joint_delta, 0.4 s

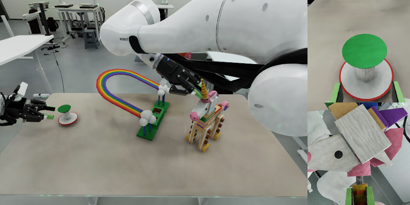R joints 48 30 -5 -68 -19 36 12, 359 -162 294, -46 -78 -43, 59 -63 51, 19. L joints 6 13 24 -130 -69 101 147, 502 458 67, 30 -84 -46, -94 -33 0, 56. Camera -69 1 584, 79 -2 -61, -1 -100 2

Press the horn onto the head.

R496499499484500516501482 L500500500500500500500499
